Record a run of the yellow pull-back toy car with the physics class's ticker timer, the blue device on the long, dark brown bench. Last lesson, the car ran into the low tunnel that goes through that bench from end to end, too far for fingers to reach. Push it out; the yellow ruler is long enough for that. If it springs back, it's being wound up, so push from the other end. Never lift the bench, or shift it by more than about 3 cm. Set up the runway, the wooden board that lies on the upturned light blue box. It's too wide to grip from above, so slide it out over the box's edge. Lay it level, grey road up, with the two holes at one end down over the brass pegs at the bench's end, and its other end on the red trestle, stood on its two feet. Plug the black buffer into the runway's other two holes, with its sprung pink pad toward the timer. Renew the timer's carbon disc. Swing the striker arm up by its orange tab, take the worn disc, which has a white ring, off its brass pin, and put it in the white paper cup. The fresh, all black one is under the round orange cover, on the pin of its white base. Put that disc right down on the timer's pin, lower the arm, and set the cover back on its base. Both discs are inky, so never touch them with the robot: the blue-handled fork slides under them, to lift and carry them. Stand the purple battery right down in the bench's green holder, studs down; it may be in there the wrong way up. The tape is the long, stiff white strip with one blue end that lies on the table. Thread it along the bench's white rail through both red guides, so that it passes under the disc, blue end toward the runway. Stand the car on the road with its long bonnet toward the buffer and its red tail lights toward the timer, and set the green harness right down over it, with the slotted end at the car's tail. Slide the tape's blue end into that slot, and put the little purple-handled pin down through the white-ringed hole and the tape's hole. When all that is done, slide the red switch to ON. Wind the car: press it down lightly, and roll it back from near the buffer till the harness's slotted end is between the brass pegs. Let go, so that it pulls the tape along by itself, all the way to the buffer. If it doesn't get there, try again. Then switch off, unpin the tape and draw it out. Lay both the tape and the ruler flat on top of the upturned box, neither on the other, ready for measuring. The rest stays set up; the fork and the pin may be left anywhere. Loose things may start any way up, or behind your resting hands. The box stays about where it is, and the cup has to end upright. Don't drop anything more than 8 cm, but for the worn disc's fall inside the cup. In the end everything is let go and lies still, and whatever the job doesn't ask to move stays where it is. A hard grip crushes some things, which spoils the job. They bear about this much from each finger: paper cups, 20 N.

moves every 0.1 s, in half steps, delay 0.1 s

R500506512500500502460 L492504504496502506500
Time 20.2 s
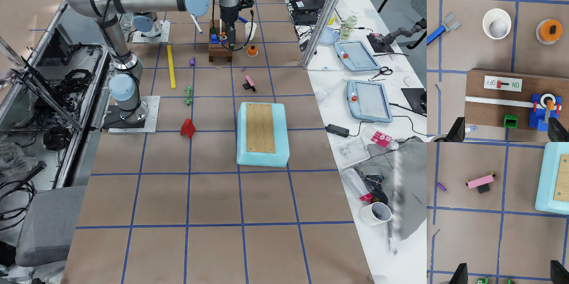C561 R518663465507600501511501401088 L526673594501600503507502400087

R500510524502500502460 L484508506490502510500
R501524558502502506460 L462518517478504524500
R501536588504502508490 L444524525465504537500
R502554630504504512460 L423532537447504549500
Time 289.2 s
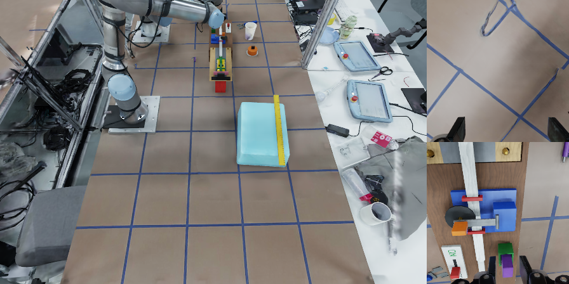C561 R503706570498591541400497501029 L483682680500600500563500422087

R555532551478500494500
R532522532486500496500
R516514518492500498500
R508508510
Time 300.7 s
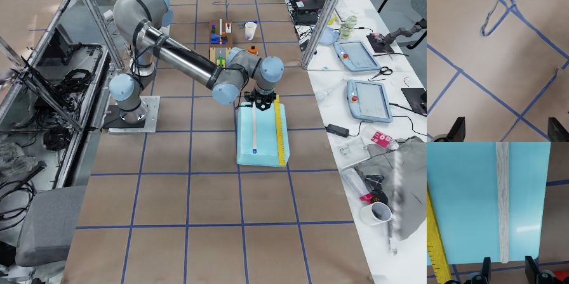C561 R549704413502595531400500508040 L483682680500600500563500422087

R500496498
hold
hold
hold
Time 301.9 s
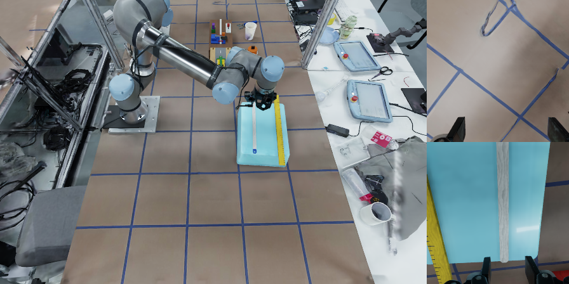C561 R549703413502595531400500508040 L483682680500600500563500422087

hold
hold
hold
hold
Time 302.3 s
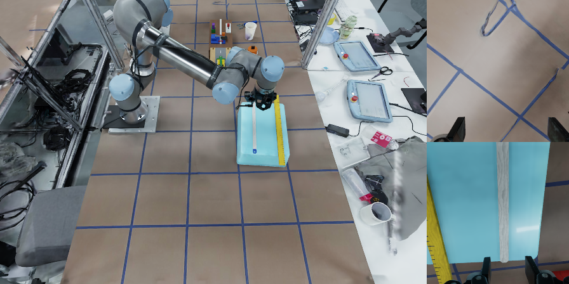C561 R549703413502595531400500508040 L483682680500600500563500422087

done
